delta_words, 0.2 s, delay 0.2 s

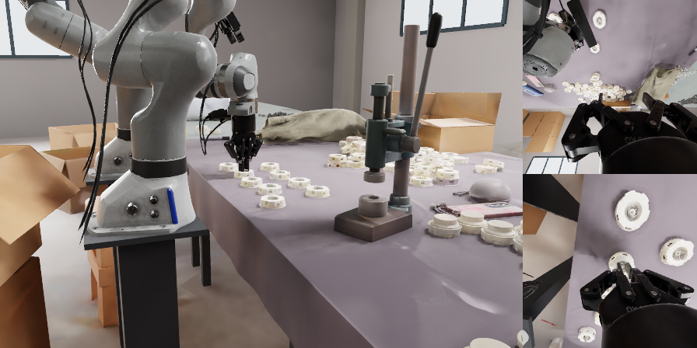R -55 305 1389, 0 100 0, 80 0 60, 16. L -78 -82 1580, 48 86 17, -33 0 94, 88. Camera 335, 0 23 97, 100 0 0

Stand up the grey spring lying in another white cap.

R right 2 up 9 near 2 tipaway 11 cw 2 tipleft 7 close 16 L open 1
